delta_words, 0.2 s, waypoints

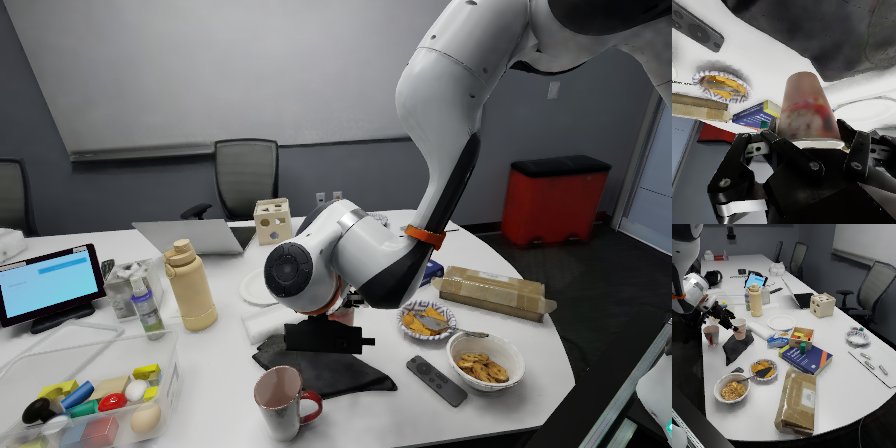R -28 464 584, 15 71 69, -98 3 18, 83. Camera 630, -3 42 91, 100 7 0

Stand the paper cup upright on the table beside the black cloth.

R right 16 down 33 away 29 ccw 1 tipleft 2 open 1
